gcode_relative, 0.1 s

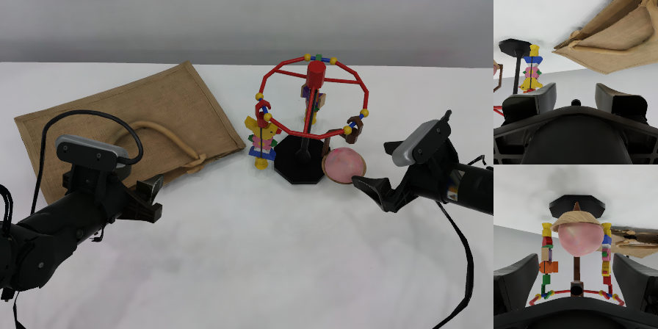R 372 -188 129, 57 63 -53, -74 67 0, 83. L 312 179 184, 77 -30 -56, 36 93 -1, 49. Camera 4 1 698, 54 4 -84, 3 -100 -2

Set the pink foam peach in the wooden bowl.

T1 G91 G1 X0.0 Y0.7 Z-0.1 A0.0 B0.0 C0.0 S83.7
T2 G91 G1 X0.0 Y0.0 Z0.0 A0.0 B0.0 C0.0 S50.3
